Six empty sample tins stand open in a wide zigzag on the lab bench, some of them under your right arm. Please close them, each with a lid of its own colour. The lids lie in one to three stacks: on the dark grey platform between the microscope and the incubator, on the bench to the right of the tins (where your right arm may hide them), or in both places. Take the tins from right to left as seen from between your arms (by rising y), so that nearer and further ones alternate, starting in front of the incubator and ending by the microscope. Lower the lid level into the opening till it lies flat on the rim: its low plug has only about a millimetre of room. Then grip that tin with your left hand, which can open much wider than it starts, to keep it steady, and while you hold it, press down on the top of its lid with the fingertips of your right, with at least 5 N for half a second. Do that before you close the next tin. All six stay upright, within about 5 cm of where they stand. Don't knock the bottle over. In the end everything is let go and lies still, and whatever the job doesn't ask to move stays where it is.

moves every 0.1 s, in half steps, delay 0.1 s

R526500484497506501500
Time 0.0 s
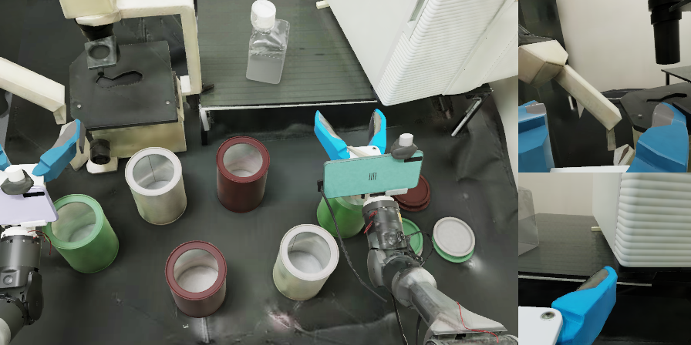C561 R552681383486506599599499515094 L415675364489494599599511512095

R553500471494512499500
R573500459493516501500
R558492471496514500500
R557490469497514501500
R563490465496516500500
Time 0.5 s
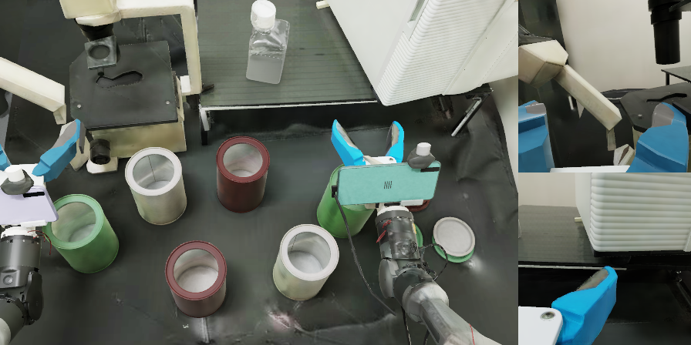C561 R560682379492510599600499508094 L415675364489494599599511512095

R579492457493520501500
R559494470496514500500
R560496466496516500500
R566498460493518501500
R575498451493520501500
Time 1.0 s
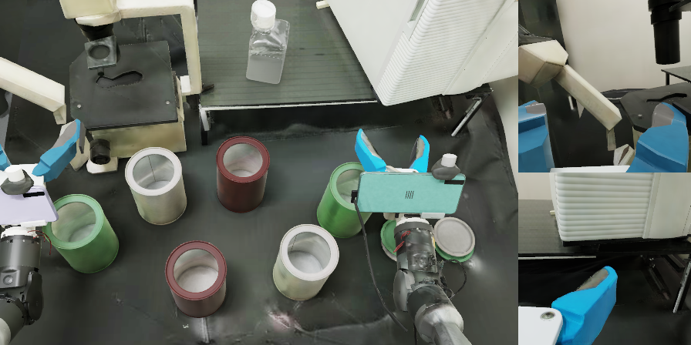C561 R573682372503514599600500497094 L415675364489494599599511512095

R554498465495514502500
R552504461493514501500
R554508453489516503500
R564512443485520503500
R544508460489514503500
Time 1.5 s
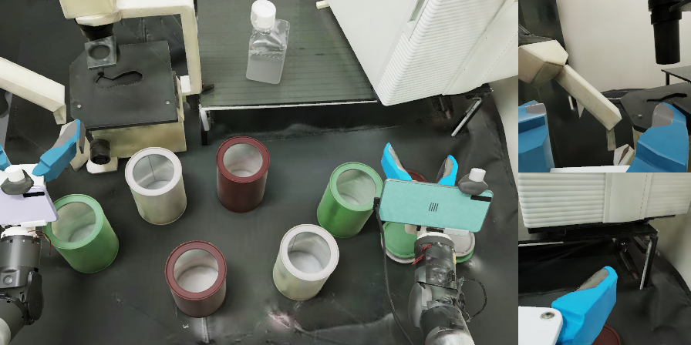C561 R584683364514520597599500486094 L415675364489494599599511512095

R536518453487514504500
R536524444484514505500
R540532431479516505500
R533546427477516506500
R524556429474512507500
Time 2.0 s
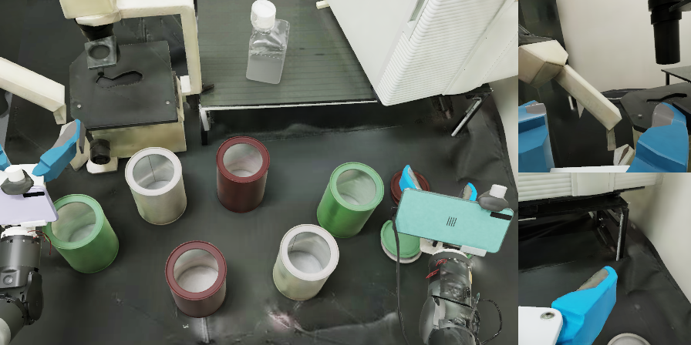C561 R593688352524533591597500475094 L415675364489494599599511512095

R516562430474510507500
R507568438476508508500
R499574445478504507500
R493570453480502508500
R495548466487502504500
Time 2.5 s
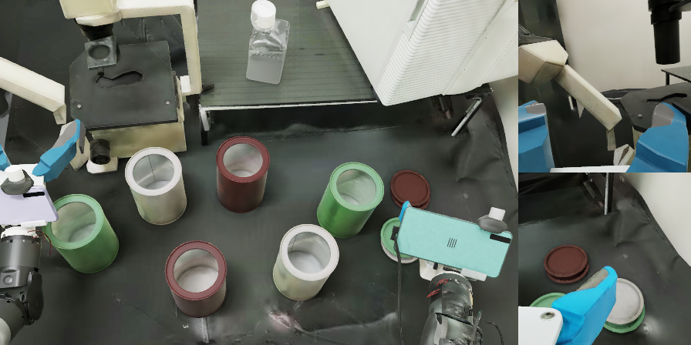C561 R595702339527550583595500469094 L415675364489494599599511512095

R495538475489500503500
R493532483492500503500
R494532486494500503500
R494532486494500503500
R495528488
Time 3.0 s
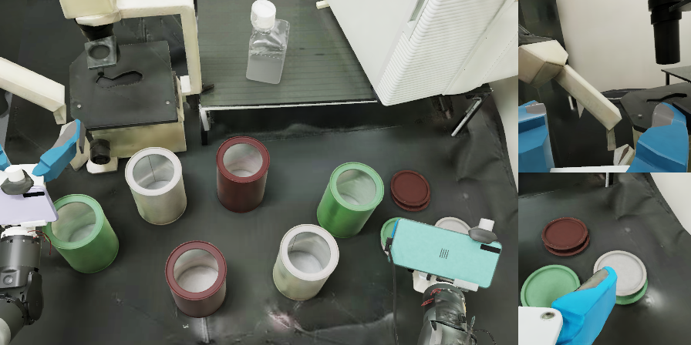C561 R593710334525556579595500469094 L415675364489494599599511512095

R495522493496498503500
R496518495
R496514498497498501500
R496512498
R496512498
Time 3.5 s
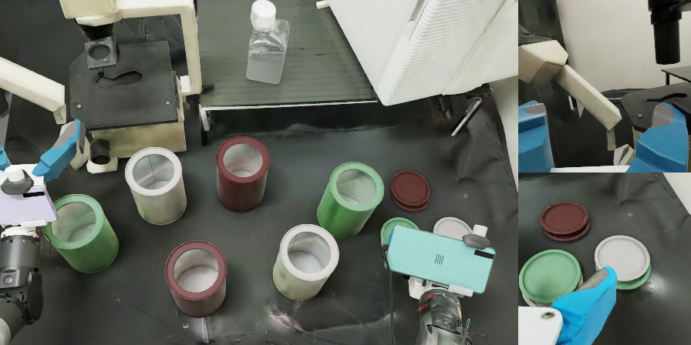C561 R592715332525560576595499470094 L415675364489494599599511512095

R496510500
R497504501
R498498504
R500498504
R500498504
R500498504
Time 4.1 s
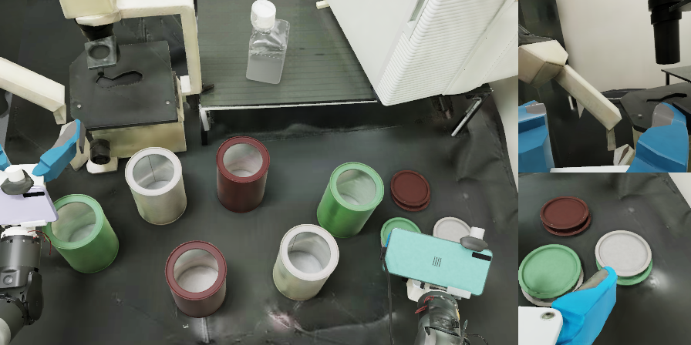C561 R592717331524560576595499470094 L415675364489494599599511512095

hold
hold
hold
hold
R486510518497494501500
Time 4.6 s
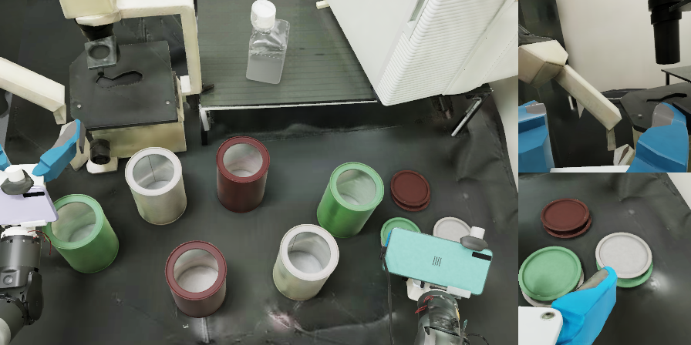C561 R592716332524559577595500470094 L415675364489494599599511512095

R479518532499490502500
R475518539500488500500
R482506535504490497500
R493506530504494497500
R501508523
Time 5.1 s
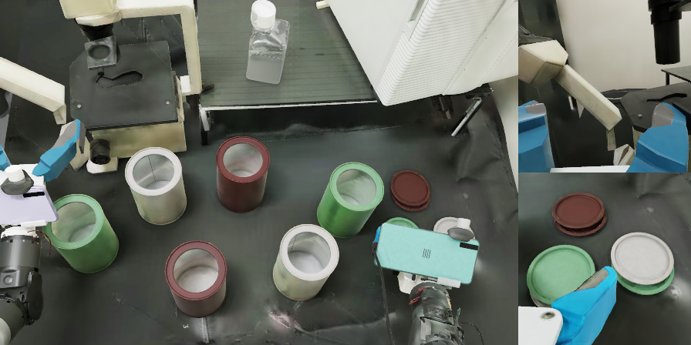C561 R588721337519561577597500476094 L415675364489494599599511512095

R503510520
R503508515
R504508513
R504510513
R504512513
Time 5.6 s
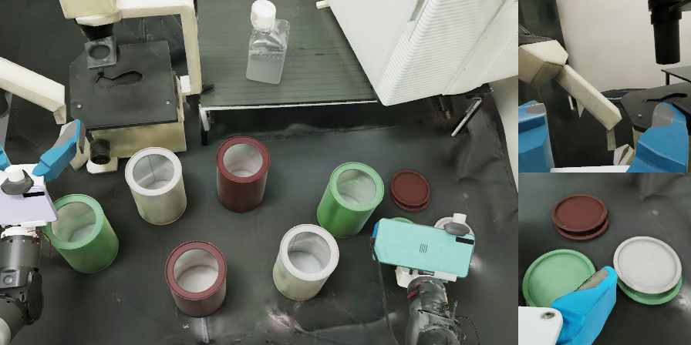C561 R588724340518561578597500477094 L415675364489494599599511512095

R503508511
R503504506
R503500504
hold
hold
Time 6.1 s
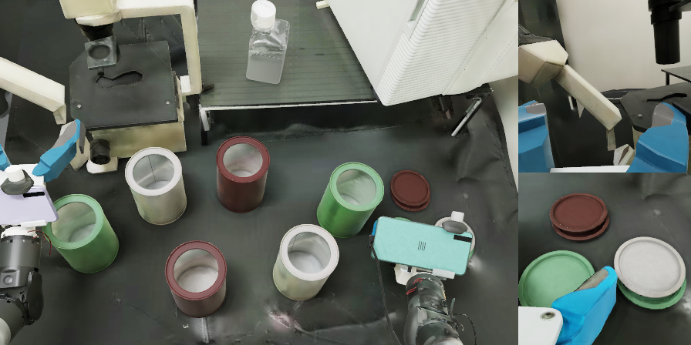C561 R588725341518560578597500477094 L415675364489494599599511512095

hold
R502498501500500500483
R502498501500500500483
R500498500500500500492
R500498500500500500493
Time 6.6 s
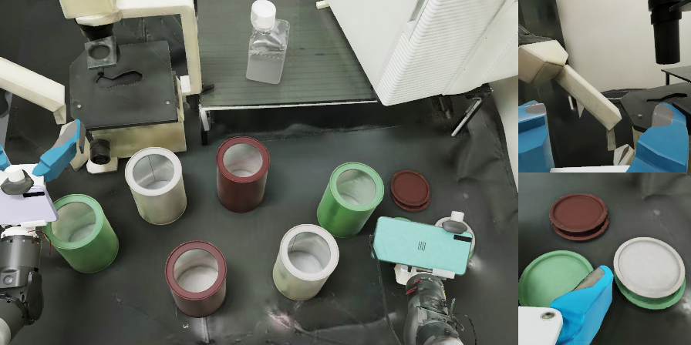C561 R589725341518560578597500477084 L415675364489494599599511512095

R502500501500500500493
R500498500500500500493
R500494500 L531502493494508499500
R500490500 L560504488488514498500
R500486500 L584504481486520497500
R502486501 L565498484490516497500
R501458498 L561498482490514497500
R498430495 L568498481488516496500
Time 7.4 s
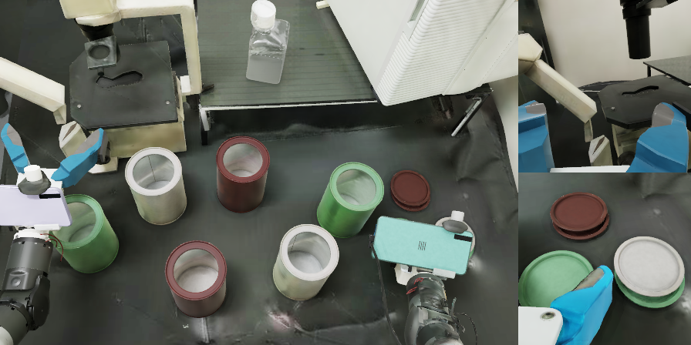C561 R588725341518561577597500477084 L424676362497501600599511503095

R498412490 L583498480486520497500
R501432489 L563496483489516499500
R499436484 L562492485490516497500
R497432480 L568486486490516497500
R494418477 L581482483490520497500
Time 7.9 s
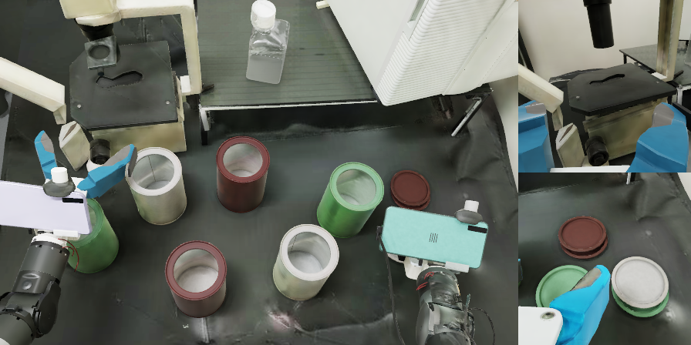C561 R588710340518560578597500477077 L439679358510513599599509489095

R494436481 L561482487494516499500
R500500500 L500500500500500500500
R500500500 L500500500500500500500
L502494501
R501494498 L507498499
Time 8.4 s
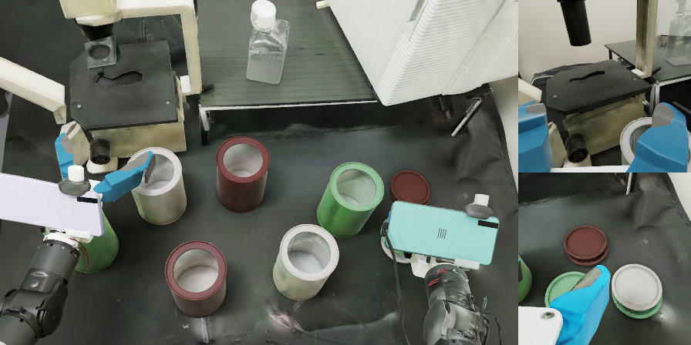C561 R587703338518560578598500478077 L446679357516517597598508482095

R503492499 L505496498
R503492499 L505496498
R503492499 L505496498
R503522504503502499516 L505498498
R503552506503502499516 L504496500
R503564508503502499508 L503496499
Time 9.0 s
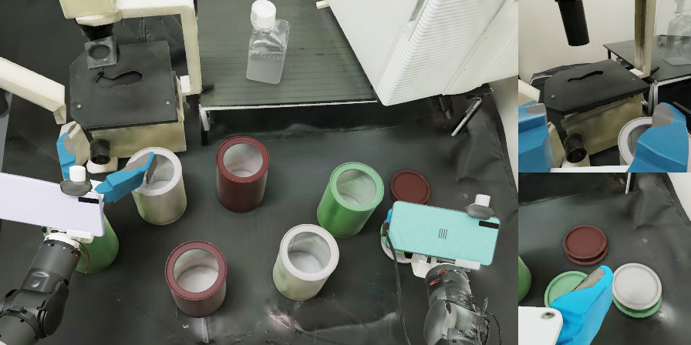C561 R588704338518560578597500477089 L447679357517517597598508482095

R501572507
R500562509
R499552511
R497544510
R498536508
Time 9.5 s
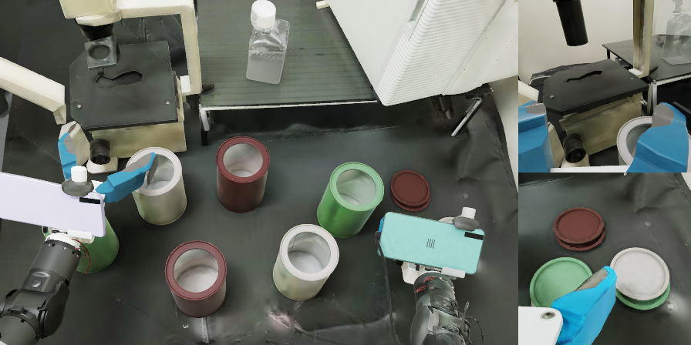C561 R589717339519560578597500476093 L447679357517518597598509481095

R495524504
R495520506
R496520507
R496522507
R496518503
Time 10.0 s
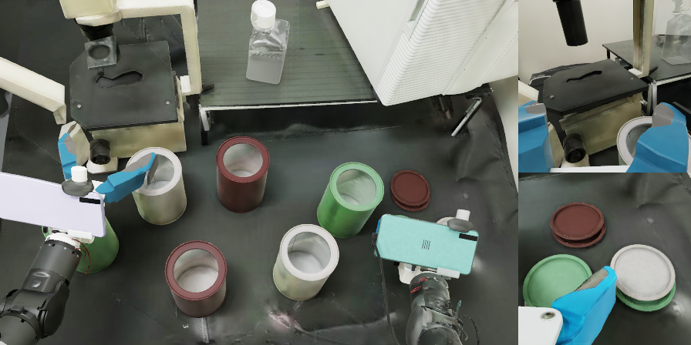C561 R589720341520559578597499476093 L447679357517518597598509481095

R495518504
R495520504
R496520507
R494516503
R493510501
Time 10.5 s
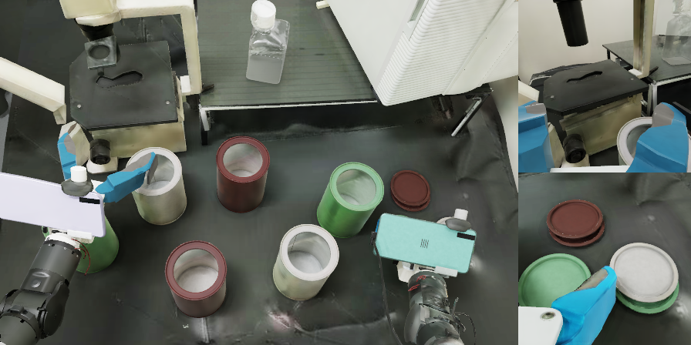C561 R590723342520559578597500476093 L447679357517517597598508482095

R494508499
R495508497
R493508496
R495508497
R495508497
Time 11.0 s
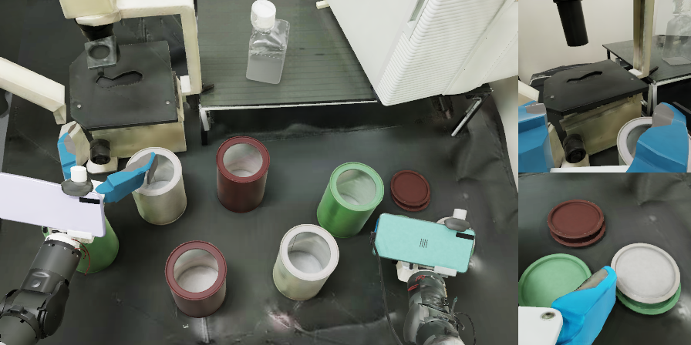C561 R590723342520559578597500476093 L447679357517517597598508482095

R496504498
hold
hold
hold
R497504501
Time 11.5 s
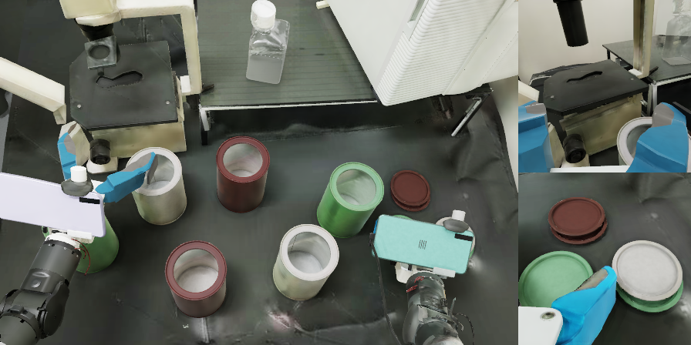C561 R589724342519559578597500476093 L447679357517517597598508482095

R496508500
R497508501
R500504500
hold
R504500500
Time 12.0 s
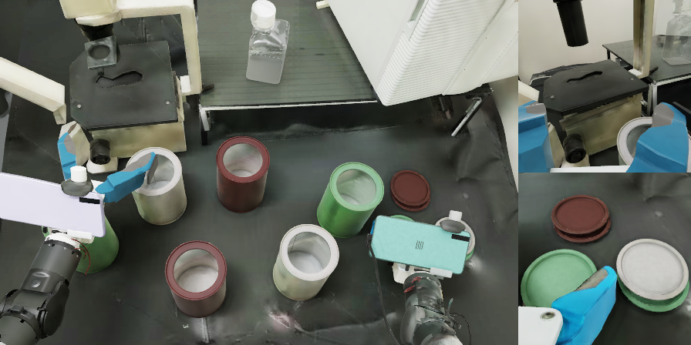C561 R588725342518559578597501477093 L447679357517517597598508482095

R505500498
R505500498
R503500499
R505500498
R507500499
R505500498500500500483
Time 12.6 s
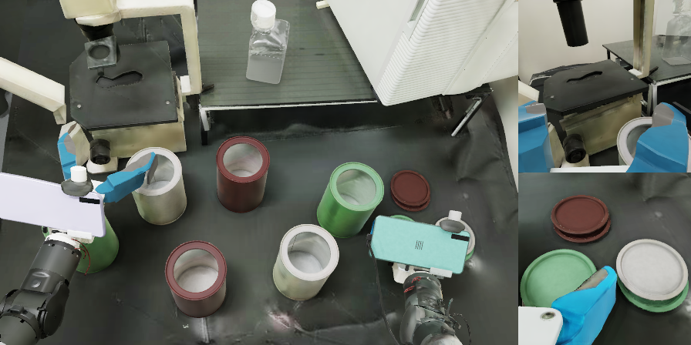C561 R588725342519559578597500477093 L447679357517517597598508482095

R503500499500500500483
R502500501500500500492
R503500499500500500493
R502500501500500500493
R500500500501500503493
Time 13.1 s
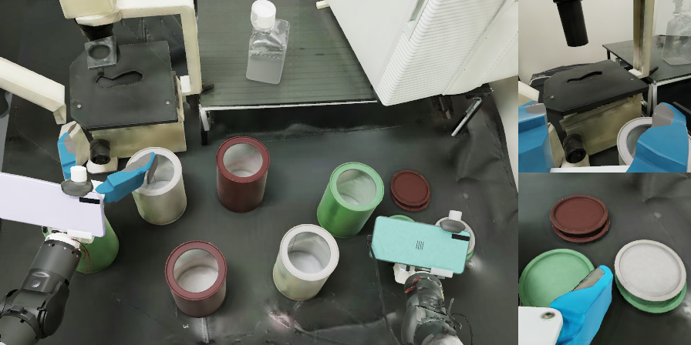C561 R588725342519559578597499478083 L447679357517517597598508482095

hold
hold
R500498500
R500494500
R501492498
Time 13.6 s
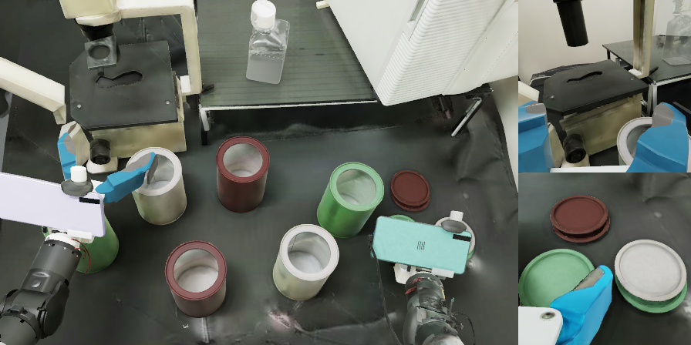C561 R588725342518559578597500478083 L447679357517517597598508482095

R501490498
R500490500
R502490501
R501490503
R501490503
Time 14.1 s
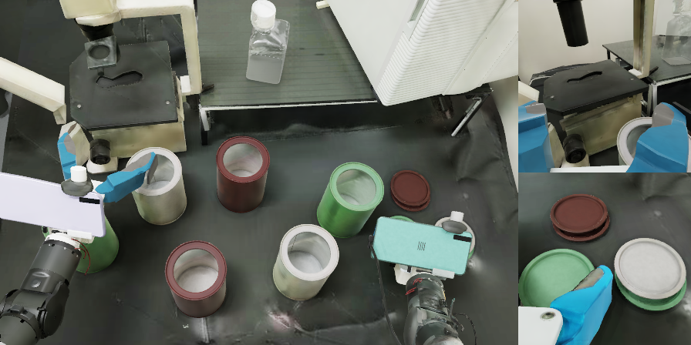C561 R588725342518560578597500478083 L447679357517517597598508482095

R501490503
R501490503
R502490505
R502492505
R501496503
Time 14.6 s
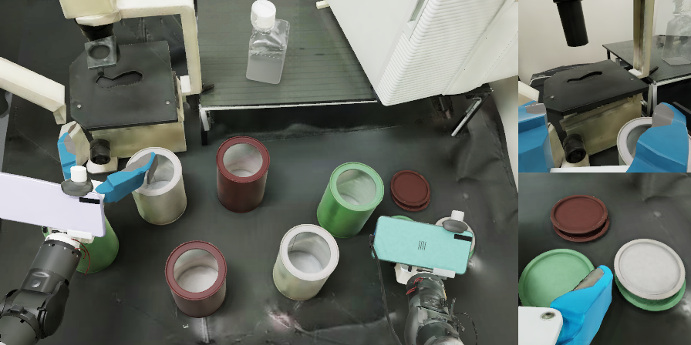C561 R588725342518560578597500478083 L447679357517517597598508482095

hold
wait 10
R500472496 L531502493496508500500
R497444492 L561502487488516501500
R498428487 L582504482484520501500
R497450489 L559504486487514500500
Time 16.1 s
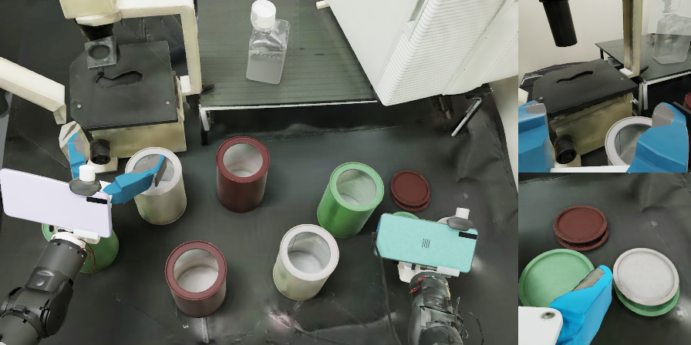C561 R588718342518558579597500478083 L453679355522520595597508476095

R497452485 L557508485487516502500
R495446479 L566508482486518502500
R493432478 L581508479483520502500
R494452486 L560508484487516502500
R488452485496494500490 L559510486487516504500
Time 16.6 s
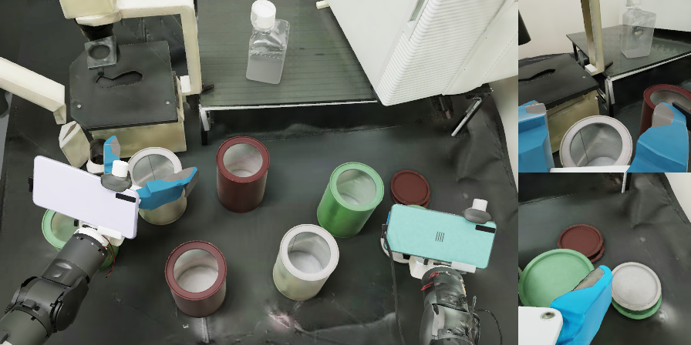C561 R589705339520558579597500476083 L467678352534529590593506463095

R484444483496492500490 L568514486484516505500
R482430482497490501490 L583518483481520506500
R486448488497492501490 L561522487486514506500
R474458493497484501490 L560524484486514506500
R463462497496478503490 L569524484483516507500
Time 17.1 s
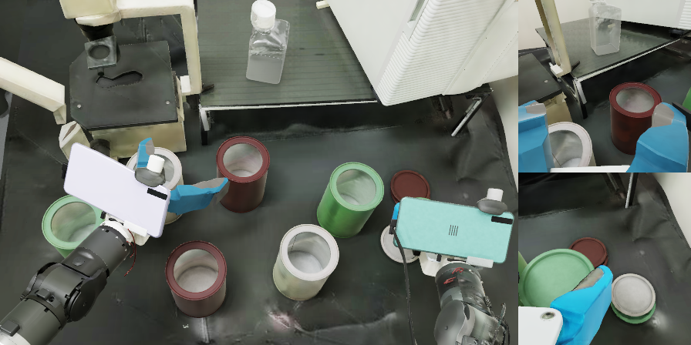C561 R587693337517559579598499480083 L481678349543536583588504452095

R454456498497470501490 L582522482482520509500
R461464502498476499490 L559520486486514506500
R453476507498472499490 L559522486486520509500
R447486511497468501490 L569522484484526510500
R449490512497468501490 L570522482486526511500
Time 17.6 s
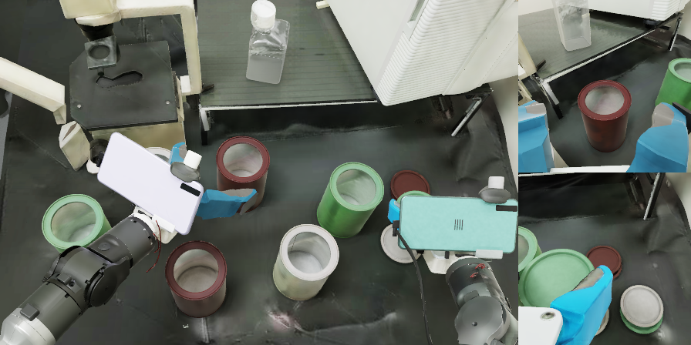C561 R581685337505559581600499495083 L494678346551545573581503442095

R443496515496466503490 L576522476484530510500
R440502516496464503490 L580524476484532510500
R447504515496466503490 L569522480486528511500
R444506516497464501490 L573522477486530511500
R443506515499466502490 L573524477486528511500
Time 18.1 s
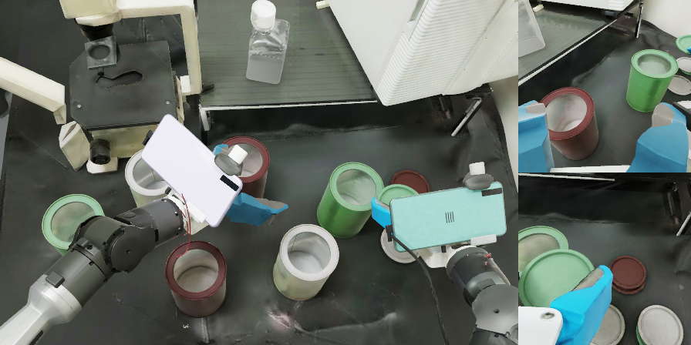C561 R573684339490560579599499514083 L508679343561552559568503427095

R445506514499468502490 L570524478486528511500
R459504510498476504490 L545522483489518508500
R462504507498478504490 L535522484491516509500
R462504507498480504490 L534520486492514507500
R462504507498480504490 L536520487492514507500
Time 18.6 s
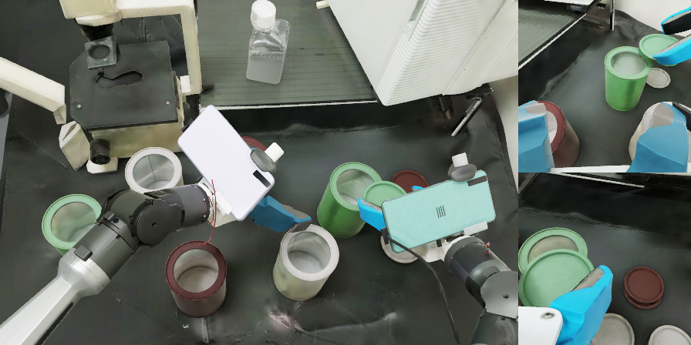C561 R567686341478561576596499529083 L519679340566559546556501417095

R465504507499482502490 L532520487492512507500
R465502507501482503490 L524520488492510507500
R466502505500484504490 L521520490492508507500
R466502505500484504490 L518520491495508506500
R469502504498486504490 L517522493495508506500
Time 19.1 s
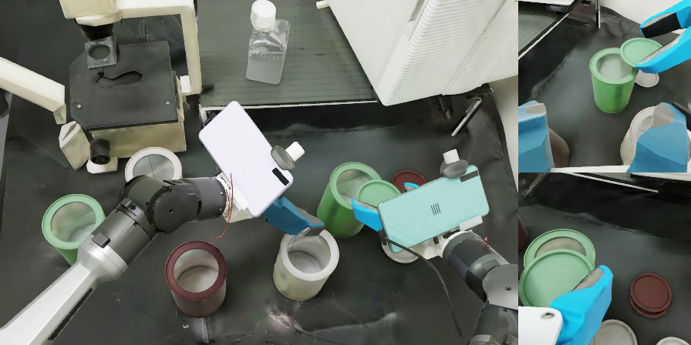C561 R564687342472561574593498536083 L526679339568562539549500413095

R469500504498486504490 L515522492495508506500
R471500503500486504490 L512522495495506506500
R474500502500488504490 L507520495495504504500
R477500501500490504490 L502520496
R479500501500492504504 L499518497
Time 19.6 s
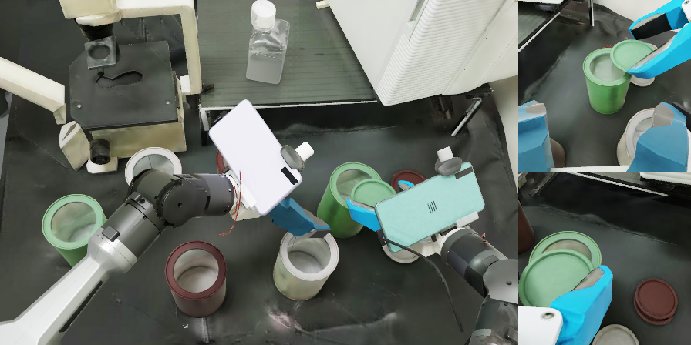C561 R562687343469561573591498541083 L529680338569563535546499411095

R481500501498494504490 L499518497
R482500500498494504493 L499520497
R484500501498494504493 L501518498
R489500499499496502493 L501512498
R493500501 L498508499
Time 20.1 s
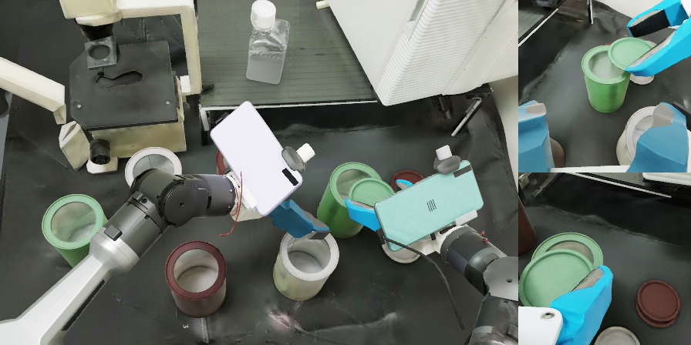C561 R561687343467561572591499542083 L529681338568564534546499411095

R496498500
hold
hold
hold
hold
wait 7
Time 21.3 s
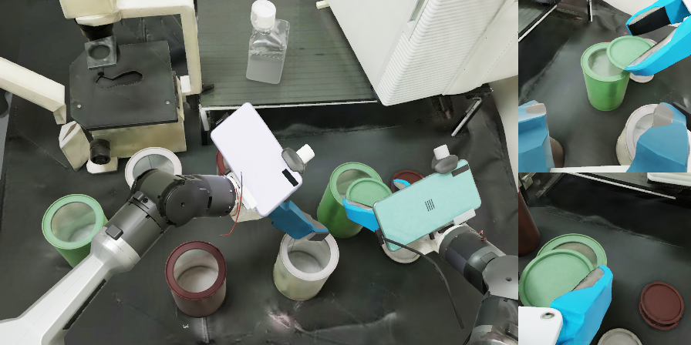C561 R560687343466561572590499543083 L529682338568565534546499411095

R498504512
R495506522502498501490
R496508529
R504506531504502500490
R509502530505502498490
R507504526
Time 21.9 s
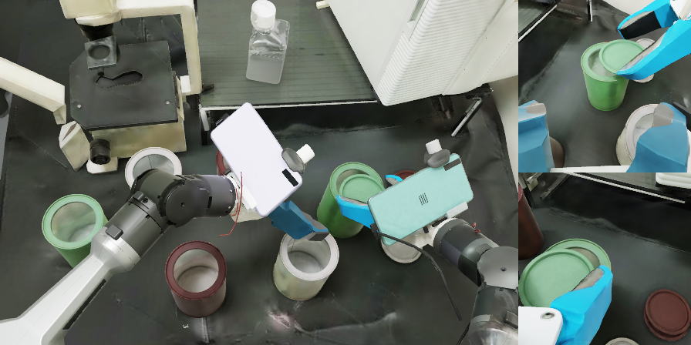C561 R557688346463561571589501546083 L529682338568565534546499411095

R504510522
R505512521503502499504
R506512519
R507510513500504500490
R508510506
